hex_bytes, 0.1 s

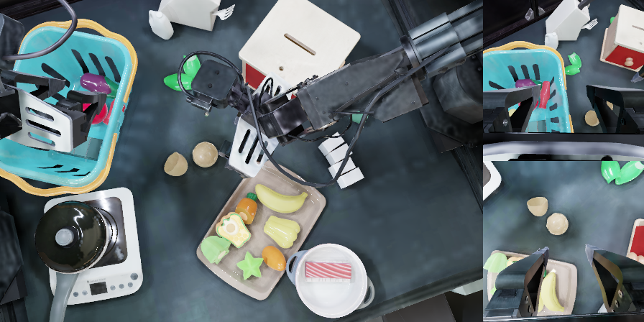R -14 596 143, -46 89 5, 40 15 90, 48. L -210 482 175, 32 75 58, 93 -13 -34, 55. Camera 707, 0 99 17, 100 0 0

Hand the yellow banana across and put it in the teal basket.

7787C77CE7B474B84A3C281C8897927C080F75220B
